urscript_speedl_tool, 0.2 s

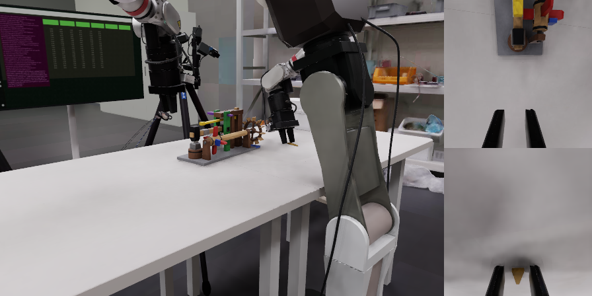R 265 301 1370, 20 92 -34, 86 0 50, 27. L -160 133 1053, 8 99 10, 76 0 -65, 22. Camera 316, 0 24 97, 100 0 0

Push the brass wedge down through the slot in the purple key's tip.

speedl(in_tool([-0.001, 0.002, 0.001, 0.00, 0.00, 0.00]), a=5) # right
rq_move(176) # right
speedl(in_tool([0.000, 0.000, 0.000, 0.00, 0.00, 0.00]), a=5) # left
rq_move(191) # left
